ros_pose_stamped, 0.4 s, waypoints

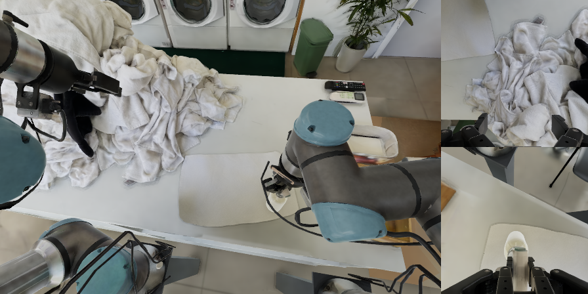R 270 -98 202, 0 0 -100, -44 90 1, 21. L 379 365 418, 47 1 -88, 0 100 1, 88. Camera 76 7 767, 46 14 -87, 15 -99 -7
right_pose: {position: {x: 0.2698, y: -0.0985, z: 0.2022}, orientation: {x: 0.224, y: -0.975, z: -0.002, w: 0.002}}
right_gripper: {position: 0.0212}
left_pose: {position: {x: 0.3791, y: 0.3652, z: 0.4179}, orientation: {x: 0.003, y: 0.970, z: 0.007, w: 0.242}}
left_gripper: {position: 0.0876}

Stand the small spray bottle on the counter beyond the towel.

right_pose: {position: {x: 0.3476, y: -0.1251, z: 0.2474}, orientation: {x: 0.127, y: -0.992, z: -0.002, w: 0.001}}
right_gripper: {position: 0.0005}
